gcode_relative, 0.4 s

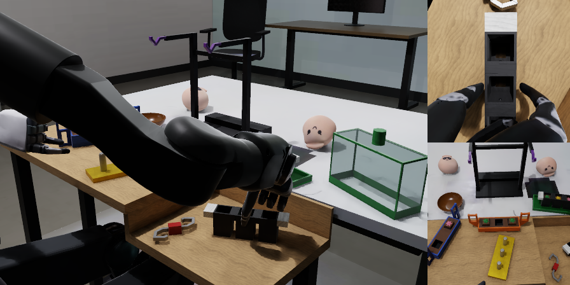R 444 -304 -23, -18 28 -94, 87 50 -2, 44, tips -3 90 170, -5 151 186, -15 93 120, -33 96 122, -55 97 119. L 249 46 89, 90 -25 -35, -27 -96 0, 50, tips -1 103 160, -1 175 166, 8 104 106, 27 105 107, 46 109 110. Camera -155 -801 418, 67 66 -34, 70 -72 -1

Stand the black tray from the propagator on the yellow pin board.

T1 G91 G1 X15.1 Y-4.5 Z53.9 A-3.0 B-1.9 C-5.8 S49.8
T2 G91 G1 X0.0 Y0.0 Z0.0 A0.0 B0.0 C0.0 S54.4
